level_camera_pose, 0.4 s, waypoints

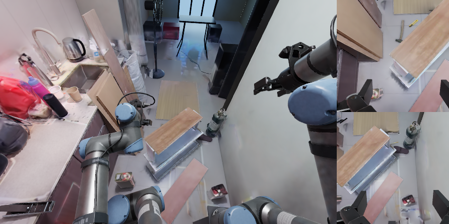R 405 359 427, 4 89 46, 100 0 -9, 88. L -145 675 497, 2 88 48, 100 1 -7, 87. Camera 1732, 3 75 66, 100 -3 0
R601590357504589546600500491088 L464669374502588548600501493087

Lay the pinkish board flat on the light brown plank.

R608628368497593536598510482088 L479701378502591540599503489087
